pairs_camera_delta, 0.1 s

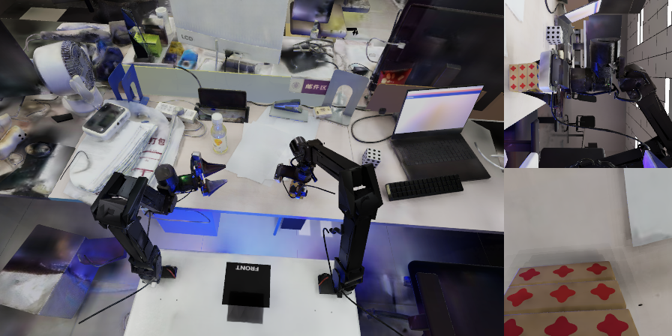R 183 78 1044, -2 56 83, 29 -79 54, 57. L -98 22 913, 96 -23 19, 3 -55 -83, 87. Camera 941, 3 -55 -83

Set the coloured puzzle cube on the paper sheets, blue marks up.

R: position x=+0 y=+0 z=+0 grip=-41 | L: position x=+1 y=+6 z=+1 rotation rx=-1.1 ry=+0.8 rz=+1.1 grip=+1
